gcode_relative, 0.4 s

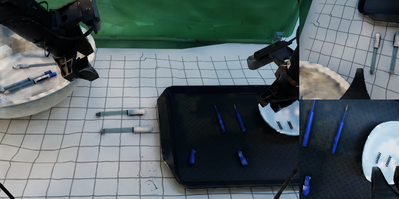R 383 -264 105, 22 -17 -96, 37 -90 24, 21. L 404 156 195, 34 -44 -83, -93 -28 -24, 55. Camera 9 48 518, 67 -3 -74, -1 -100 3

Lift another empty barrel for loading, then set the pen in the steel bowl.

T1 G91 G1 X-3.2 Y-13.7 Z-11.5 A3.8 B1.9 C-6.0 S20.0
T2 G91 G1 X-22.5 Y-39.0 Z-21.2 A-0.1 B3.3 C-4.9 S56.4
